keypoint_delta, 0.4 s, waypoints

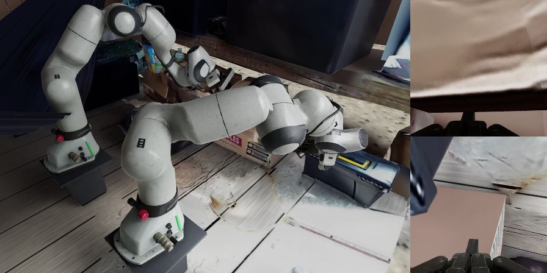R 433 737 981, -39 65 65, -69 26 -67, 0. L 144 601 1285, 56 80 20, -53 54 -66, 1. Camera 921, 0 56 83, 100 0 0

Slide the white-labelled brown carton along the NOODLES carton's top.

R500500500498501497504498503 L506510503505496502500501496
